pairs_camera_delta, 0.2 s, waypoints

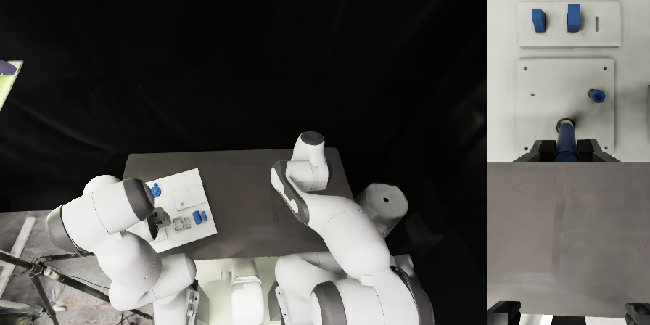R 208 83 1036, 0 56 83, 100 -6 4, 78. L -414 306 1173, -1 57 82, 94 -27 20, 15. Camera 1208, 1 -57 -82

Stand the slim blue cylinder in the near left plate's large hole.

L: position x=-1 y=+2 z=+1 rotation rx=-0.1 ry=+0.3 rz=+0.1 grip=-6
